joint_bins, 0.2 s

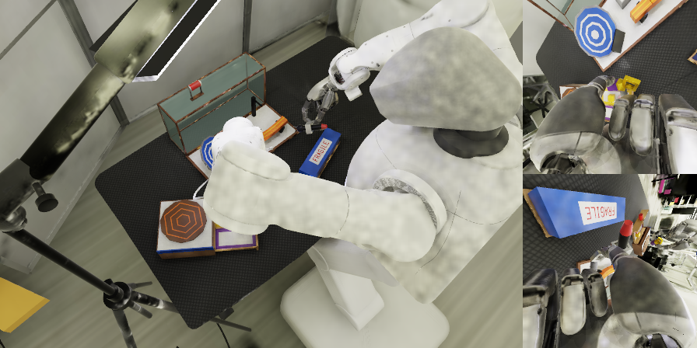R joints 110 -36 -48 91 -22 9 -16, 431 -75 96, -44 57 -69, -78 14 61, 20, tips -38 -83 196, -37 -111 197, -18 -77 99, 1 -78 93, 19 -85 82. L joints 141 -44 -71 110 122 -56 -5, 395 257 147, 57 -27 -77, -82 -12 -56, 21, tips -45 83 195, -44 112 196, -21 74 101, -1 77 95, 18 83 84. Camera -48 557 1043, 40 -33 -86, -64 -76 0

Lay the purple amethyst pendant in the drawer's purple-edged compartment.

128 128 128 128 128 128 128 0 128 128 128 128 128 128 128 128 128 128 128 128 128 128 128 113 159 108 133 97 133 131 0 128 128 128 128 128 128 128 128 128 128 128 128 128 128 128
